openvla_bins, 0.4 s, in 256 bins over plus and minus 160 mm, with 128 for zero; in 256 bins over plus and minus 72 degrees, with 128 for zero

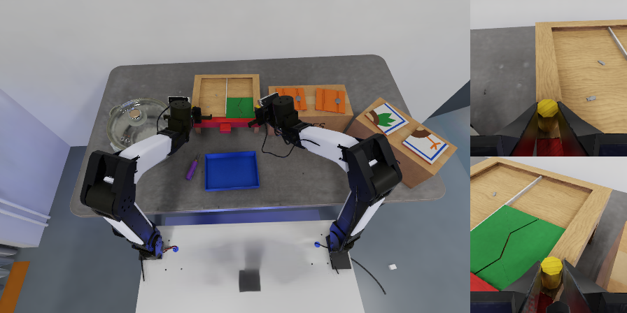R 86 -178 900, -42 -46 78, 87 -43 22, 18. L -159 -177 902, 6 -55 83, 100 4 -5, 16. Camera 862, -2 -47 -88

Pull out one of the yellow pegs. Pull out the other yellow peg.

128 120 110 126 129 127 0 127 119 107 128 128 128 0
